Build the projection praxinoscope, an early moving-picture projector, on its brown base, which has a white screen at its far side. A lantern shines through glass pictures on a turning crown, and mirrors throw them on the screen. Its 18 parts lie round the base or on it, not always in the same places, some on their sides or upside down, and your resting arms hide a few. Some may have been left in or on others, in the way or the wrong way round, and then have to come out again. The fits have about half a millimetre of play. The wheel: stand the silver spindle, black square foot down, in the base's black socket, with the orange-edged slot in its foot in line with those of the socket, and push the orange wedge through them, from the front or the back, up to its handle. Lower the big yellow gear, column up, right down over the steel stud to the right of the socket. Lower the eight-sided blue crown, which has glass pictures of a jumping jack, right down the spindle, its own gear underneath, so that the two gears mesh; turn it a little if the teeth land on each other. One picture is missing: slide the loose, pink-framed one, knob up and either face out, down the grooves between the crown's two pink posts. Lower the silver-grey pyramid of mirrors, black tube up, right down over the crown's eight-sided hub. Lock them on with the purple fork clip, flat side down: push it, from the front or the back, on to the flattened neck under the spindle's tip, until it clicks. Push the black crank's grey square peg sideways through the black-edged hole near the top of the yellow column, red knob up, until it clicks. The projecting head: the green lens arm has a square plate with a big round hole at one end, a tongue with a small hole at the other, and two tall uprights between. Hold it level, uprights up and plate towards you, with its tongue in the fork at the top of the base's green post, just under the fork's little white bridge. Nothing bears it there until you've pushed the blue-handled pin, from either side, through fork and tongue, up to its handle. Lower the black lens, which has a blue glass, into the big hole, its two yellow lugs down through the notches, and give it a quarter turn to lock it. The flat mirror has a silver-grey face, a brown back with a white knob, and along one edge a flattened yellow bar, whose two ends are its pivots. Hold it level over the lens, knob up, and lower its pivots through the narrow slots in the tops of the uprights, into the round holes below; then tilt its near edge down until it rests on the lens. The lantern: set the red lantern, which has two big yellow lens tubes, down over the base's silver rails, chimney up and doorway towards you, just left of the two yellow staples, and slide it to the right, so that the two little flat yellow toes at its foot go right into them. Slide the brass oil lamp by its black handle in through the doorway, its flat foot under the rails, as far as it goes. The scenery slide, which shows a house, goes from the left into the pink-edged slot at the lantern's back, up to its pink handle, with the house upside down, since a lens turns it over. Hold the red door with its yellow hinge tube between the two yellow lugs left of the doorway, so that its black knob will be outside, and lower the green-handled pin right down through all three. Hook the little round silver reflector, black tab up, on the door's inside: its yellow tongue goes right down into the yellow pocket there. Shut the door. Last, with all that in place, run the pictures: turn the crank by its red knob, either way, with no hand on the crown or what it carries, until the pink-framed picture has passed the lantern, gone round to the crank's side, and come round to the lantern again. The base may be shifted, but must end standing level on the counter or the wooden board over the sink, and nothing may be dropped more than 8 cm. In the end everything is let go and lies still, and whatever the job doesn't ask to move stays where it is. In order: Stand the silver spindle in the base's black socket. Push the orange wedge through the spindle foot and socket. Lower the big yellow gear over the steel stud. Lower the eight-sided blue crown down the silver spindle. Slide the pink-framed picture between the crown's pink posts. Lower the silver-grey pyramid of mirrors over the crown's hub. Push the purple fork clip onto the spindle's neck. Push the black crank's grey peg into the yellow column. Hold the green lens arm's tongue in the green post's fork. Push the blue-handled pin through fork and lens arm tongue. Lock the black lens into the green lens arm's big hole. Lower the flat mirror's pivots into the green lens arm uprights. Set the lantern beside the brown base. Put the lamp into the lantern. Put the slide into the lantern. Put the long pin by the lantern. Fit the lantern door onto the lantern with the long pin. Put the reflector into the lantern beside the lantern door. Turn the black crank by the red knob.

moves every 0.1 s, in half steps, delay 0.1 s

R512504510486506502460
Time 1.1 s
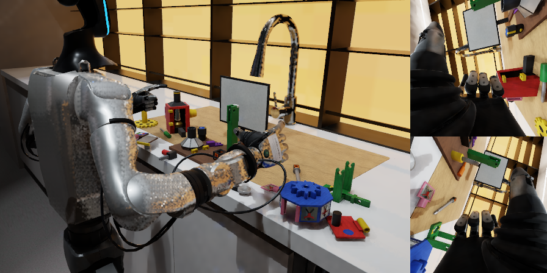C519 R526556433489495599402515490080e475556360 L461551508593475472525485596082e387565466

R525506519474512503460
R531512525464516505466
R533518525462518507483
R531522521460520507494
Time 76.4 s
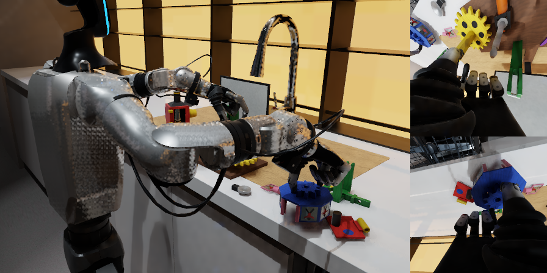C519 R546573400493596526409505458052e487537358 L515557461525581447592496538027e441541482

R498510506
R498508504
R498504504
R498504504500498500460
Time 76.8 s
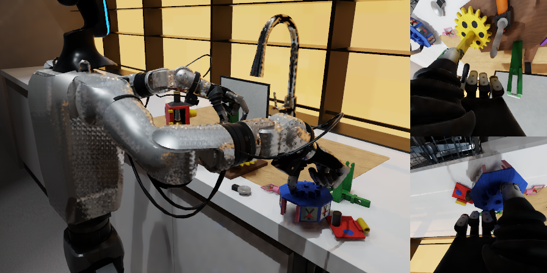C519 R546574400493596526409505458052e487537359 L515557461525581447592496538027e441541482

R498504504500498500460
R498506504500498500460
R498506502500498500460
R498506502500498502460
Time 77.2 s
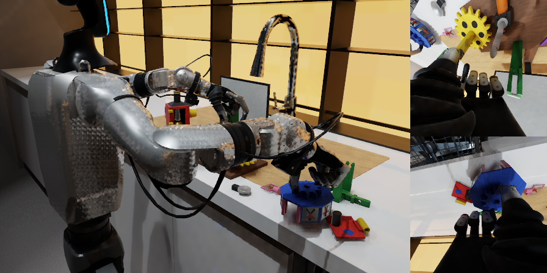C519 R547574401494596526410506458045e487537359 L515557461525581447592496538027e441541482

R496504500
R496504500
R496504500
R496504500
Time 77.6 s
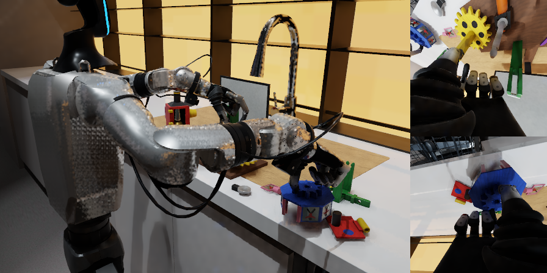C519 R547574401494596526410506457045e487537359 L515557461525581447592496538027e441541482

R498504500
R498504500
R498504498
R498504498
R498492500
R496480500
R496470500
R500460502
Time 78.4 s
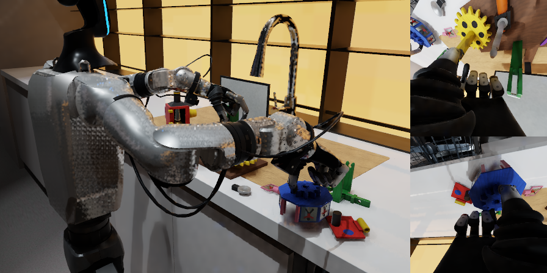C519 R545574401491596525410503456045e487537359 L515557461525581447592496538027e441541482

R508462504504500494490
R508470504504500492490
R508480504504500494490
R508480504504500494490
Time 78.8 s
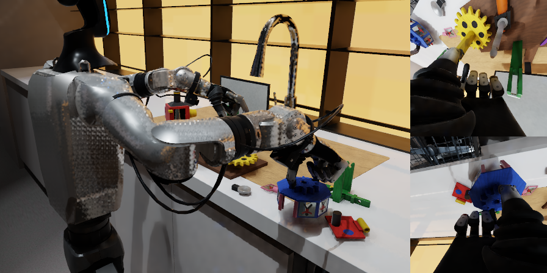C519 R545571400490596525410502456045e487535358 L515557461525581447592496538027e441541482

R510480504504502494490
R510480504504502494490
R508484504502500494490
R506488504
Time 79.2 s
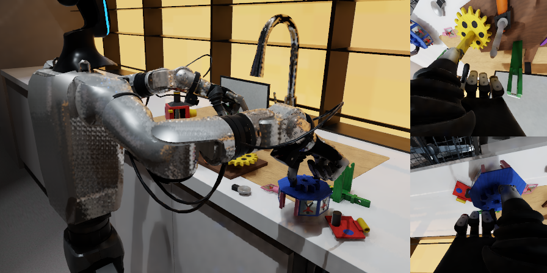C519 R546570401491596526410503457045e487535358 L515557461525581447592496538027e441541482

R502494502
hold
hold
hold
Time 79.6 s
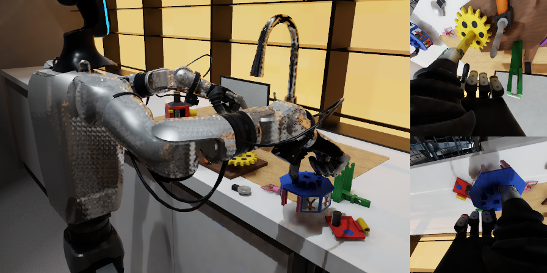C519 R546569401493596526410505457045e487535358 L515557461525581447592496538027e441541482

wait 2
R491492520512500508490 L488480500490500494500
R481482543523500515490 L476458501480502489500
R470472561535500523490 L464446503467502483500
R464470565539500525490 L458444505463504481500
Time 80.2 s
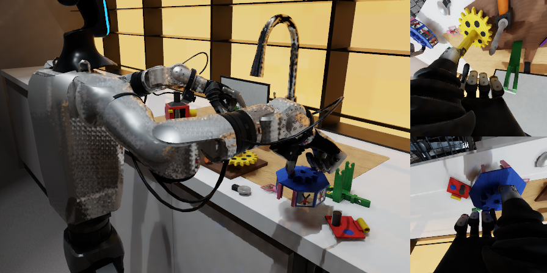C519 R544567405488593534410504457045e487536359 L512553462529576442592495539027e438542484

R462470561541500527490 L458448509461504479500
R462468557541500527490 L460448511461506477500
R460468553541500527490 L461454515461506477500
R458466551541500525490 L463458519461506477500
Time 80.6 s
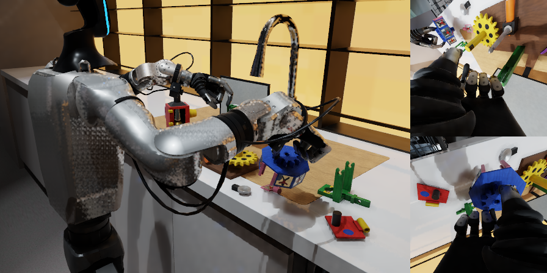C519 R538562415475580554409500459045e488539360 L505546465536557426592494540027e429547486

R456466548541498525490 L465462519461506475500
R455470542541498527490 L467466521461506475500
R453470540541498527490 L469470521461504477500
R453470538541498525490 L471472521461504477500
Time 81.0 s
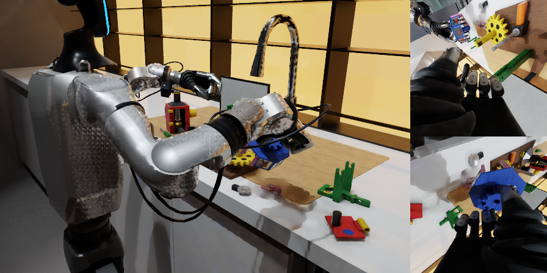C519 R531557423465560572409496458045e486544361 L499541470540533415591492540027e422553486

R451470538541498525490 L473474519461506477500
R451470538541498525490 L475476517461506477500
R451470538539498527490 L479480517461506479500
R451472536539498527490 L478482515459506479500
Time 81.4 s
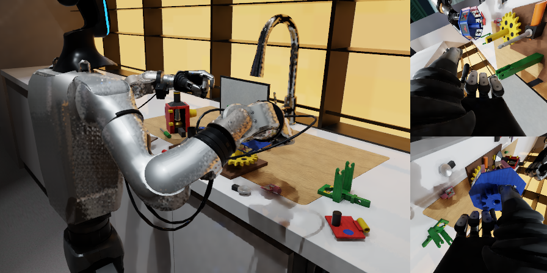C519 R523552430458535584410493458045e483550362 L495537475542507410590489541027e418558483

R449474536539498527490 L481482519459506479500
R449476536539498527490 L481484521459506477500
R449476538539496525490 L486490512473506485500
R449478540539496525490 L492496502488504492500
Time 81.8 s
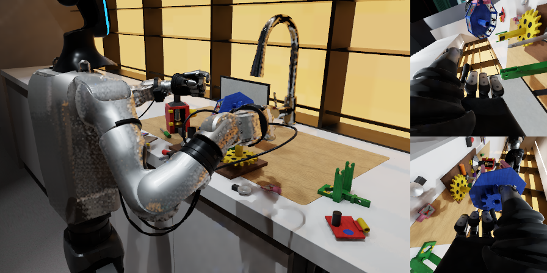C519 R516547436456508590410490457045e480557365 L492535479540480411590488543027e417563479

R449480542541494525490 L494500494
R447484544539494527490 L496500492
R450486546539492527490 L496502490
R450486548541492525490 L498500490
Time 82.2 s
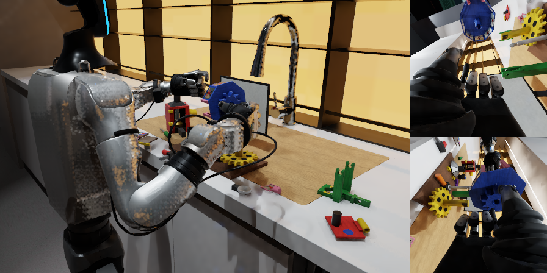C519 R510543442458480589411487456045e474565371 L492534480540477411589487543027e417563479

R454488550541492525490 L498502492
R458488549541492523490e463528543 L500502494
R467492537526492513490
R471496535526492513490
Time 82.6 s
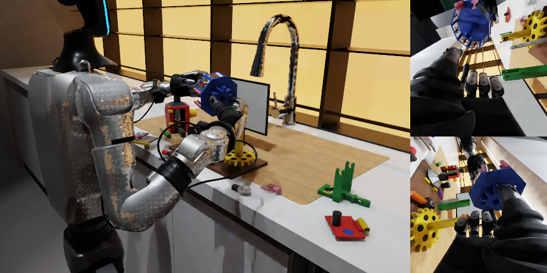C519 R505542449464455582413485453045e468571379 L492535479539476411590487542027e417563478

R471494535529492515490
R473496537529492515490
R475494529518492505490
R475492527516492503490
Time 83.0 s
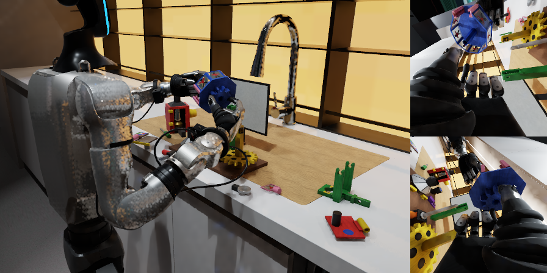C519 R504542453469441575414483451045e464573383 L492535479538477411590487542027e417563478

R475492527516492505490
R477492529520492507490
R477492529520490505490
R475492529520490505490
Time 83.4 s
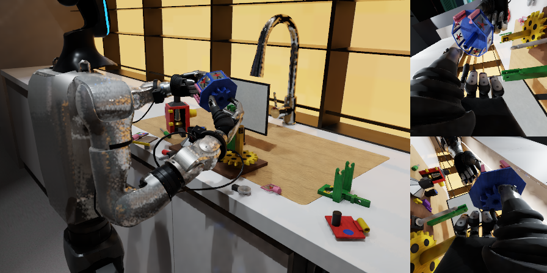C519 R505543456473433570414483451044e462574387 L492535479538477411590487542027e417563478

R473490525516490503490
R473488521512490502490
R473486517508490498490
R472484515506490496490
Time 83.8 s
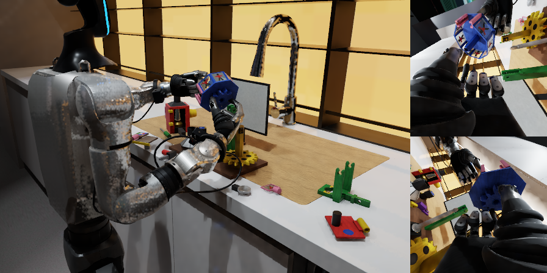C519 R505544457475430567415483451044e461574390 L492535479538477411590487542027e417563478

R471484515506490496490
R471484515508490498490
R478486511506492498490
R486490504504496498490
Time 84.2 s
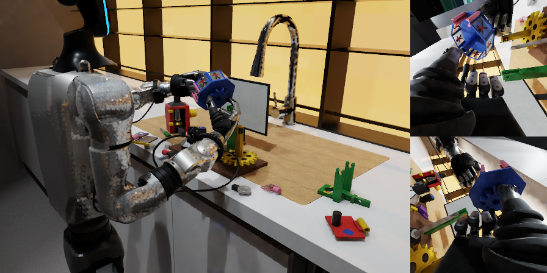C519 R503543459473429565416484448044e461574390 L492535479538477411590487542027e417563478

R494494502
hold
hold
hold
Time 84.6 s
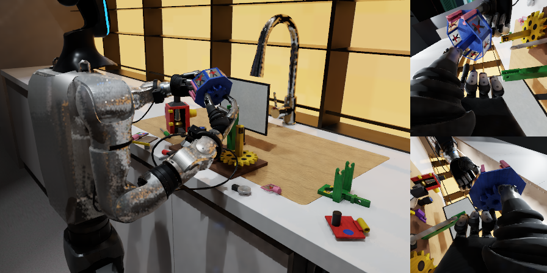C519 R502542459471429564417486447044e461574390 L492535479538477411590487542027e417563478

L506496486
L511494476502502500500
L511494476
L511496478
L511496480
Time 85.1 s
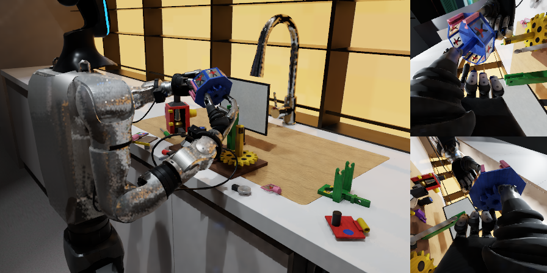C519 R502542459471429564417486447044e461574391 L493534475537477410590487541027e418564478

L509496484
L510496486
L510496486
L508498486
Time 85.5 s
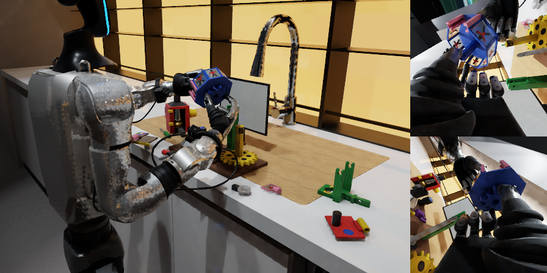C519 R502542459471429564417486447044e461574391 L494533473537477410590487540027e419564478

L508498488
L508498488
L508498492
L506498492
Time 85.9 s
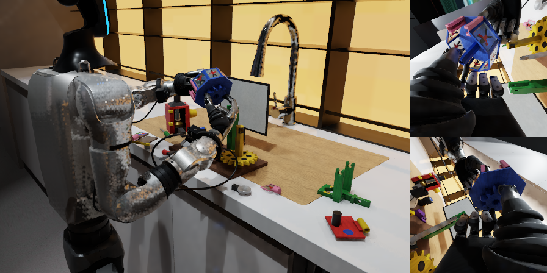C519 R502542459471429564417486447044e461574391 L495532471537477410591487540027e420564477

L504498496
L504500498
L502500500500498502471
L502500500500498502471
